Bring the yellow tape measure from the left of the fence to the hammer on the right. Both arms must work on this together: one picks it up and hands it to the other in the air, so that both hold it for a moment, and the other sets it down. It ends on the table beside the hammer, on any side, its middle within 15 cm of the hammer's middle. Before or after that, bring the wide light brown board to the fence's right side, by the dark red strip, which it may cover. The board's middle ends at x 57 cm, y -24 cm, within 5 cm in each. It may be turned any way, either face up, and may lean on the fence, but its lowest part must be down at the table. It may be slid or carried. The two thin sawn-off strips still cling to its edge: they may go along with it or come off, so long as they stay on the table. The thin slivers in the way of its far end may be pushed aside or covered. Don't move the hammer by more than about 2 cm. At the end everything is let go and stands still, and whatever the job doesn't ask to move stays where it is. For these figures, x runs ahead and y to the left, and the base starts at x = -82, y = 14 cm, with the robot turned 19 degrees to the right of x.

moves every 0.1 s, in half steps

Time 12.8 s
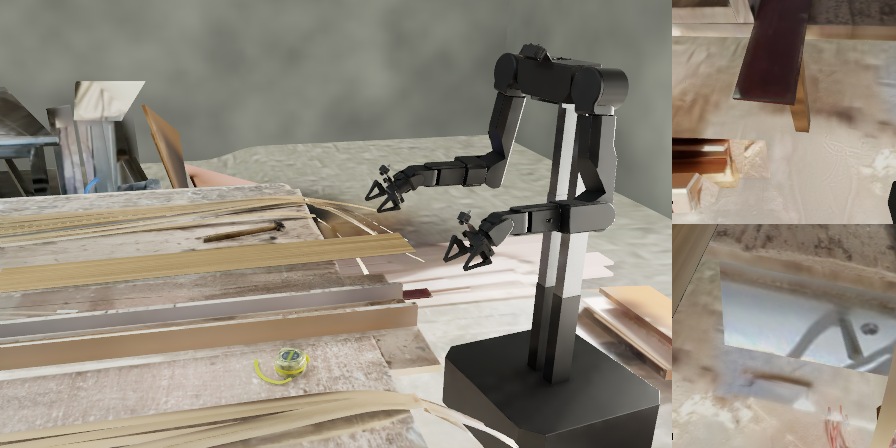C521 R532687797418552476465488593099e641666846 L582690674425554462464514592099e695666709

R516500504497500501500 L506496496 B500500498
R530496505494500504500 L518496492
R571496516487500506500 L532482484
R604496524480502508500 L548472475
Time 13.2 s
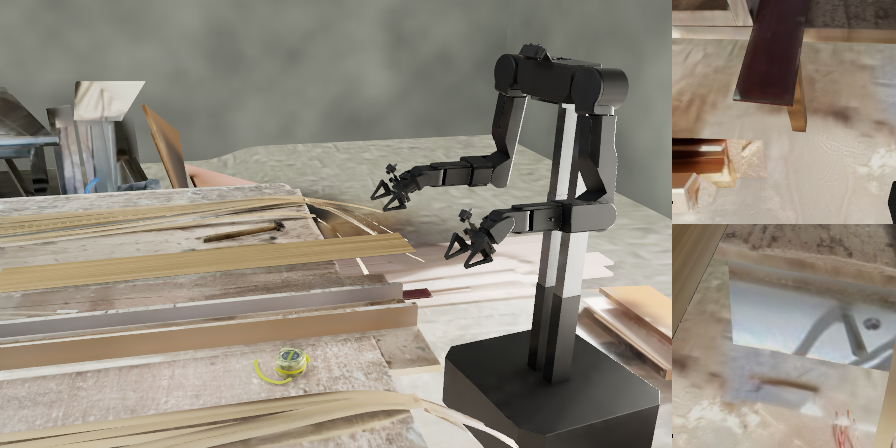C521 R540686799416548473466492594099e649666849 L584687673424554463465513593099e697665708

R629496531478502509493 L565466462
R637490528475502510493 L566462465
R632490536463500512492 L563456468
R626498539451496512500 L561456467
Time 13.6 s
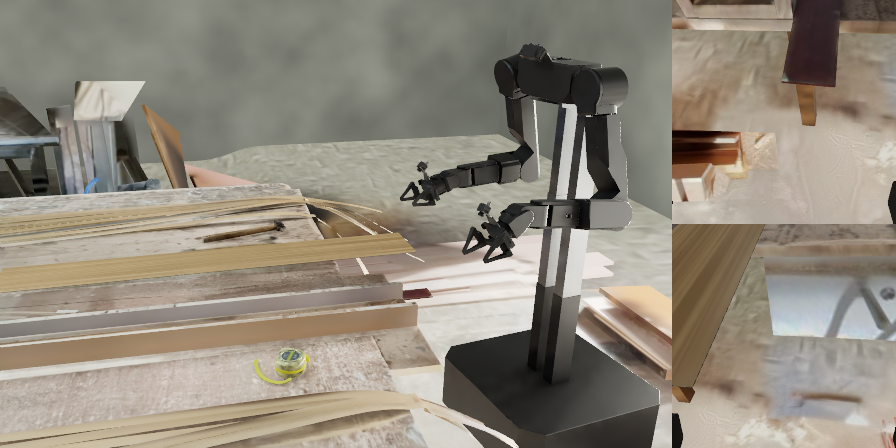C521 R566686804413532462465514592089e676663857 L595681667425555463464513592099e707663705

R612516555450496507495 L563458468
R600526557447494506500 L564458466
R592536562448494498494 L563458468
R593554565447494487495 L563458468
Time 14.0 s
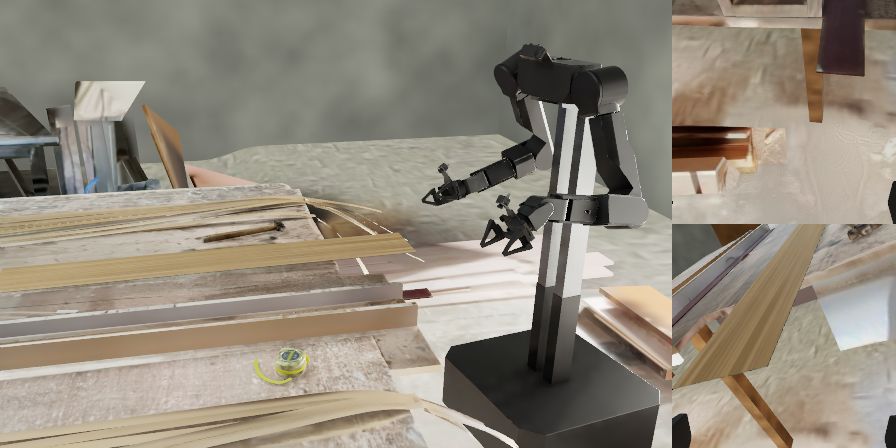C521 R586685812415506448458551575082e691654868 L606673662425554463464513592099e717659701

R592552558449496481493 L563458468
R586554556451496471495 L563458468
R584546549451496467493 L561456467
R585546540454494464495 L561456469
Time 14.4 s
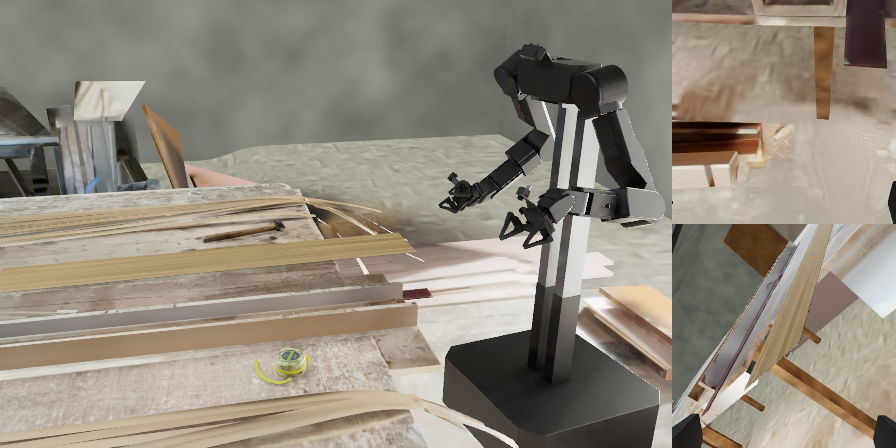C521 R601690822416497446468583545072e695647876 L617666656425554463464513592099e726654698

R584544531455492460493 L562458470
R581542528456490458495 L562458472
R578536527459490461494 L560460471
R574536525462490464500 L555462473
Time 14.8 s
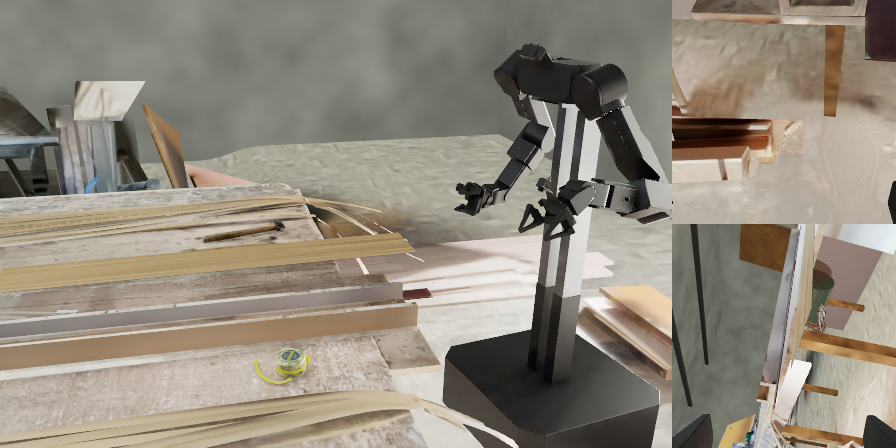C521 R614694829417497444489599510063e692642885 L628658651425554463464513592099e735649696

R558530515474492473500 L539472481
R545528506488492481500 L528482489
R526514505493498489500 L513490499
R516510502500496494500 L509496499
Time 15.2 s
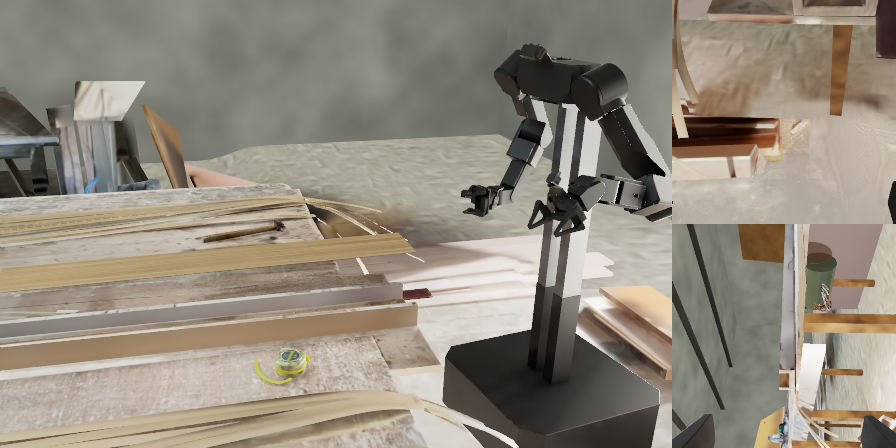C521 R620697830419499441499600499062e689640888 L632655648425554462463514592099e739646695

R511508504 L506498500
R509506503 L506498500
R510508502 L506498500
R510506502 L504498500
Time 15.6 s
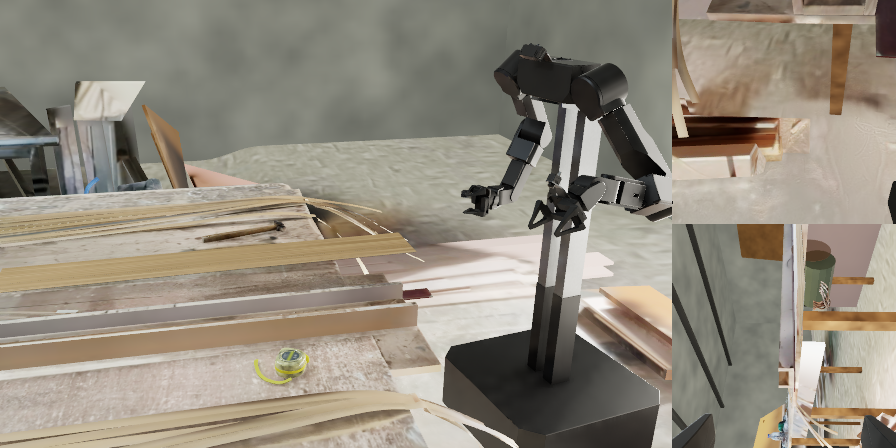C521 R620697830419499441499600499062e689640889 L632655648425554462463514592099e739646695

R509506503
R505504504
R501504503
hold
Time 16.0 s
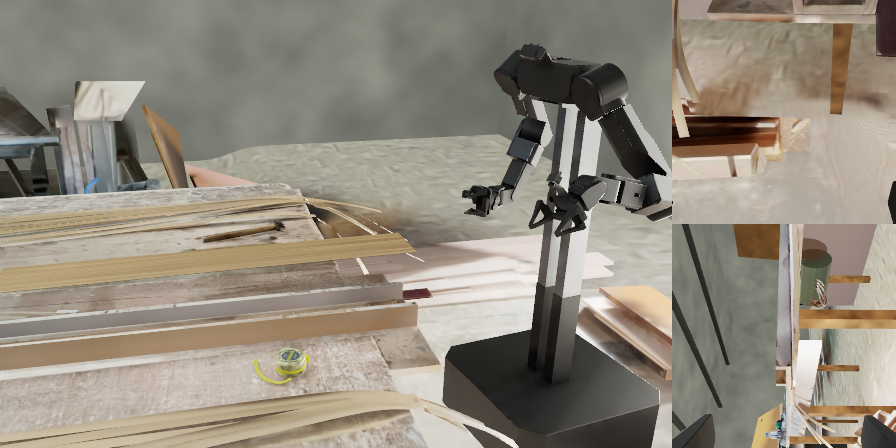C521 R621698830420500440500600500062e689639889 L633655648425554462464514592099e740645695

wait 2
B504503498
B508505497
B512508496
B516510495
B517511495
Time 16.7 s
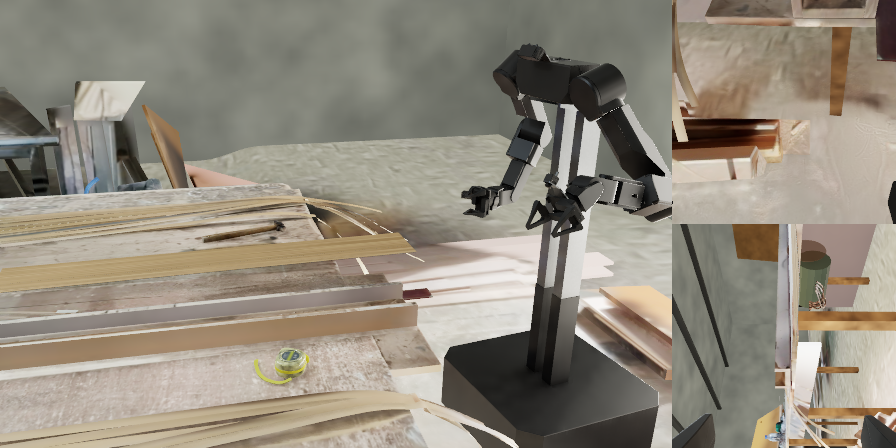C521 R620698829419501441501600500062e688639887 L630655647425554463464514592099e737645692

B517512495
B517512495
B517512495
B517512495
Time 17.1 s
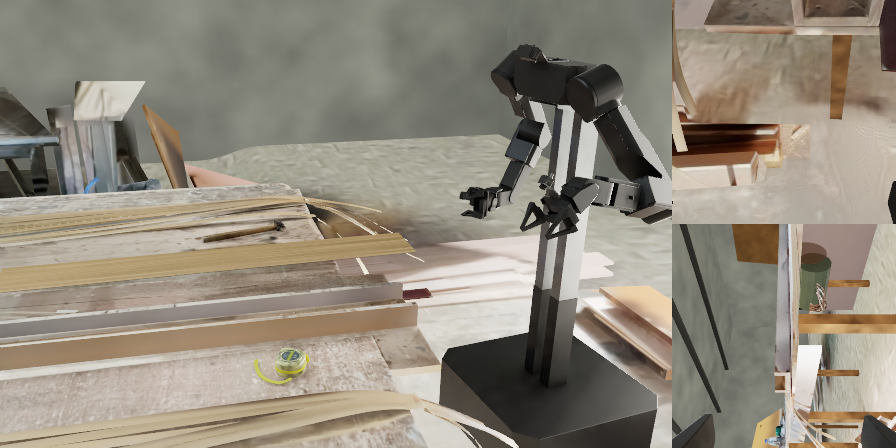C521 R617698826419501442501600500062e686639883 L625655644424554464465514593099e733645688

B518511495
B518511495
B517511495
B517512495
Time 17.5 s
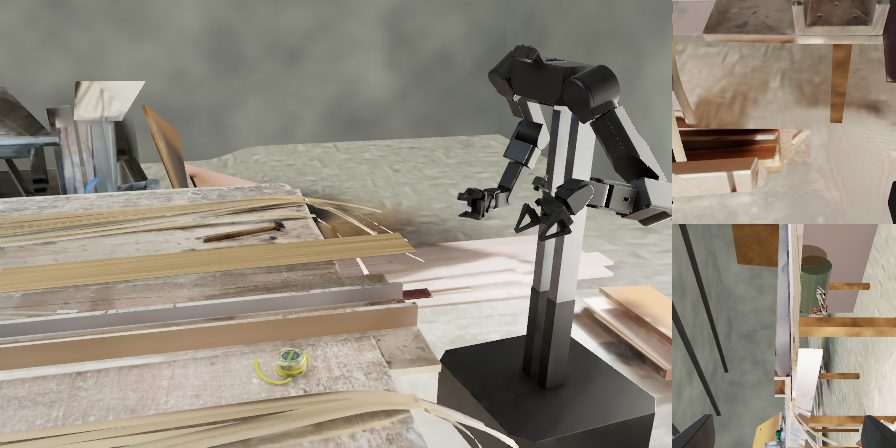C521 R614698823418501443501600500062e684639879 L620655641424554464466514593099e729645684

B517512495
B517512495
B517512495
B517512495
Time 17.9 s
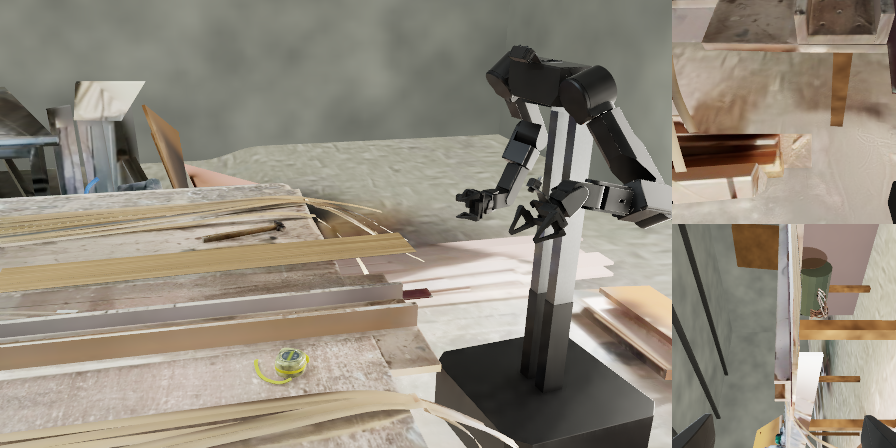C521 R611698820417501444501600500062e682639876 L616655637424554465467514593099e725645680

B517512495
B517512495
B517511495
B517511495
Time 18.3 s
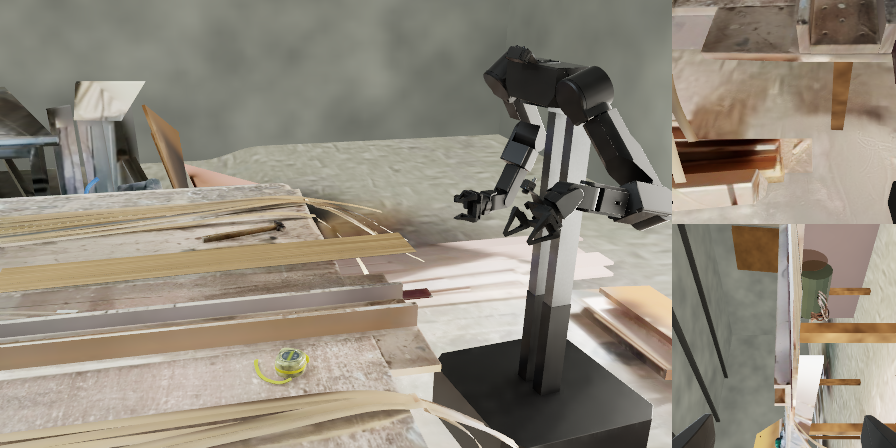C521 R609698817417501445501600500062e679639872 L611655634423554466468514594099e721645675

B517511495
B517512495
B517512496
B517512495
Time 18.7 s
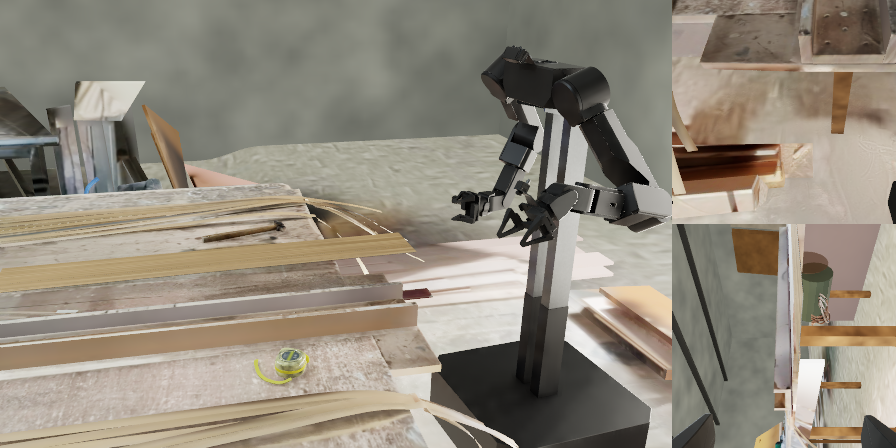C521 R606698814416501445501600500062e677639869 L607655632423554467469514594099e717645672

B518512495
B518512495
B518512495
B517512495
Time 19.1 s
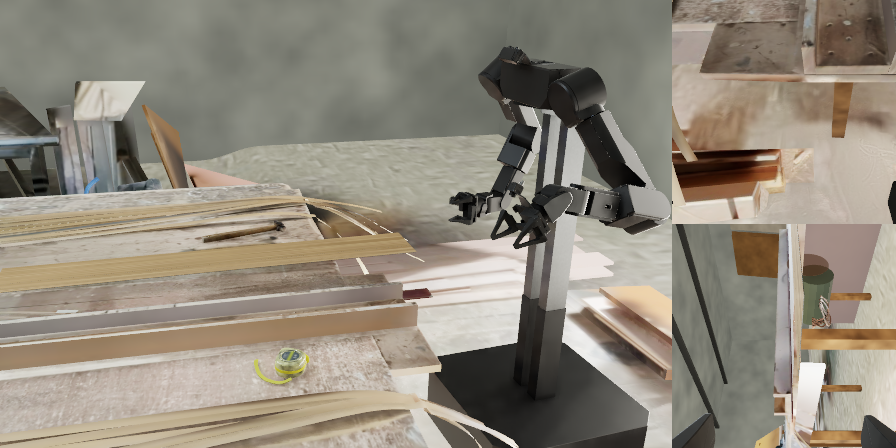C521 R603698811416501446501600500062e675639865 L602655629422554468470514594099e712645667

B517511495
B517511495
B517511495
B517512495
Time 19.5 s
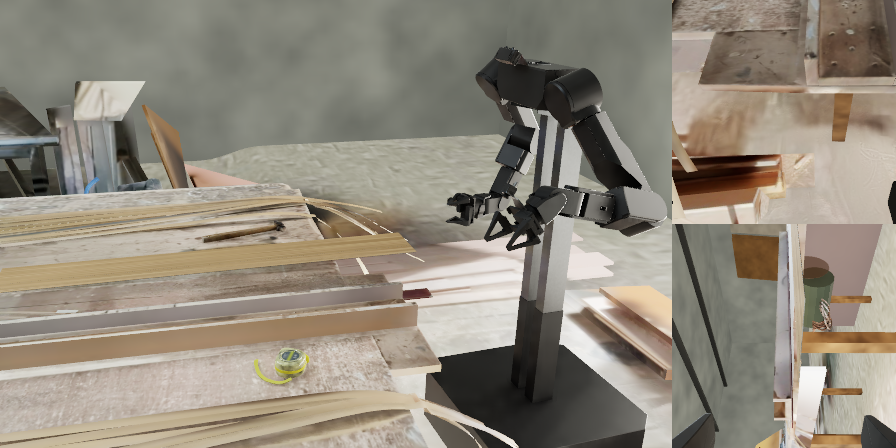C521 R600698808415501447501600500062e672639861 L597655626422554468471514595099e708645663

B517512495
B517512495
B517512495
B517512495
